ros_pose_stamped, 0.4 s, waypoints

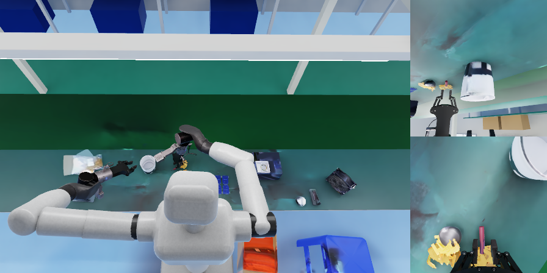R 425 116 42, -13 25 -96, 87 49 1, 20. L 366 332 162, 58 -58 -57, 70 71 0, 28. Camera -193 -18 1322, 53 -2 -85, -2 -100 2
right_pose: {position: {x: 0.4252, y: 0.1163, z: 0.0416}, orientation: {x: -0.501, y: -0.854, z: -0.074, w: 0.120}}
right_gripper: {position: 0.0197}
left_pose: {position: {x: 0.3656, y: 0.3319, z: 0.1617}, orientation: {x: 0.338, y: 0.820, z: -0.175, w: 0.427}}
left_gripper: {position: 0.0277}

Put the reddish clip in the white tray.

right_pose: {position: {x: 0.4229, y: 0.1166, z: 0.0126}, orientation: {x: -0.499, y: -0.855, z: -0.071, w: 0.121}}
right_gripper: {position: 0.0203}
left_pose: {position: {x: 0.3657, y: 0.3320, z: 0.1618}, orientation: {x: 0.339, y: 0.820, z: -0.176, w: 0.427}}
left_gripper: {position: 0.0283}
